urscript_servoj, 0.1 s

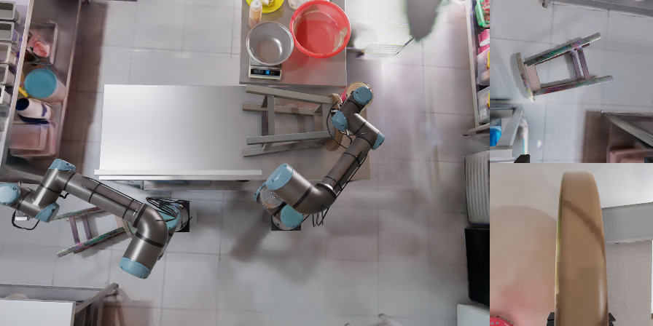R joints 49 -85 94 -99 -89 -41, 483 -538 1070, 0 2 -100, 0 100 2, 34. L joints 153 -96 87 -91 -85 64, 81 808 1217, -1 20 -98, 0 98 20, 88. Camera 3 -3 2736, 15 -4 -99, -1 -100 4
servoj([0.8508, -1.4809, 1.6464, -1.7227, -1.5524, -0.7203]) # right
rq_move(156) # right
servoj([2.6713, -1.6681, 1.5196, -1.5958, -1.4778, 1.1097]) # left
rq_move(0) # left

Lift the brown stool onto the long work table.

servoj([0.8448, -1.4722, 1.6462, -1.7249, -1.5484, -0.7261]) # right
rq_move(255) # right
